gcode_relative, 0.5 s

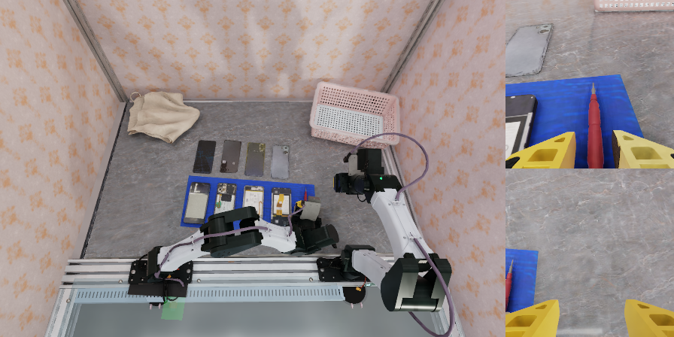R 259 -310 120, 49 0 -87, -1 -100 -1, 45. L 222 -184 24, 94 -15 -31, -16 -99 -2, 25. Camera -166 27 945, 50 -2 -86, -1 -100 2

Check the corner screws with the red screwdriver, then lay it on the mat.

T1 G91 G1 X0.0 Y0.0 Z0.0 A0.0 B0.0 C0.0 S46.3
T2 G91 G1 X-4.2 Y0.9 Z58.4 A-3.1 B0.1 C-0.9 S64.4
